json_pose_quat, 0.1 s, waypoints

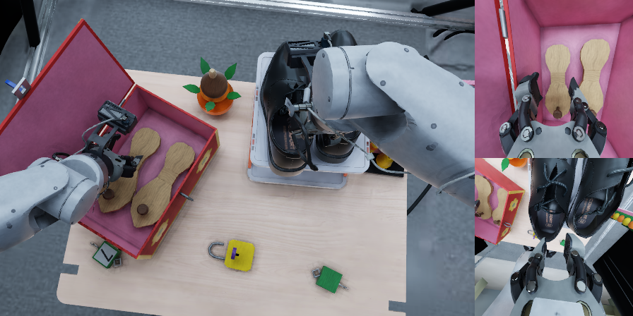R 447 -100 314, 9 7 -99, 23 -97 -4, 35. L 418 269 116, 50 -10 -86, -36 -93 -10, 53. Camera 230 0 943, 24 3 -97, 12 -99 0
{"right": {"position": [0.447, -0.100, 0.314], "rotation": [0.029, -0.992, -0.115, -0.051], "gripper": 0.035}, "left": {"position": [0.418, 0.269, 0.116], "rotation": [0.001, 0.944, -0.192, 0.266], "gripper": 0.053}}

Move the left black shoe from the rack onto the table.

{"right": {"position": [0.453, -0.071, 0.319], "rotation": [0.015, -0.995, -0.101, -0.023], "gripper": 0.034}, "left": {"position": [0.417, 0.269, 0.116], "rotation": [0.009, 0.945, -0.192, 0.265], "gripper": 0.054}}
